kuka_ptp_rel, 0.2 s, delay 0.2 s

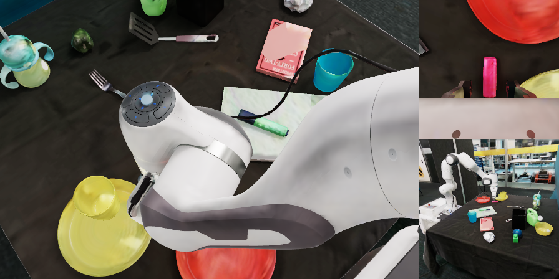R joints 8 8 12 -130 -3 140 48, 497 186 56, 0 0 -100, -35 93 0, 49. Camera 271 276 696, 35 -29 -89, -65 -76 -1

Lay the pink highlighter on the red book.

PTP_REL {A1 0.07, A2 1.13, A3 -0.11, A4 -0.19, A5 -0.46, A6 1.27, A7 0.32}
GRIP(49.7)
